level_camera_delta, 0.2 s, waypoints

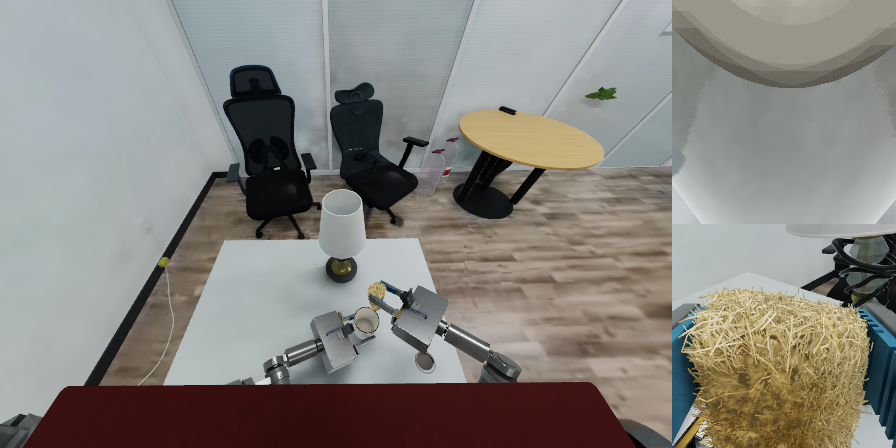R 117 585 262, -77 18 61, 64 14 76, 50. L 87 754 219, 84 35 40, 43 0 -90, 72. Base. Camera 798, -1 75 67, 100 1 0

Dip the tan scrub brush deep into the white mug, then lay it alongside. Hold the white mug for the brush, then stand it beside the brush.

R513511523483511490473 L500505501500500499486 B500500499
